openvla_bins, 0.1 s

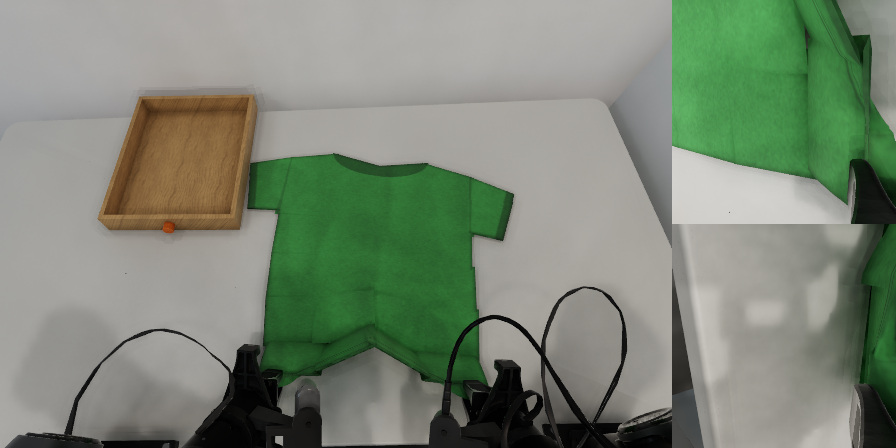R 169 210 518, -9 -11 99, 6 -99 -11, 12. L -80 203 539, 22 -8 97, -1 100 9, 12. Camera 621, -4 -49 -87

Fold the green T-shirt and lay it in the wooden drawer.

128 128 128 128 128 128 0 128 128 128 128 129 129 0
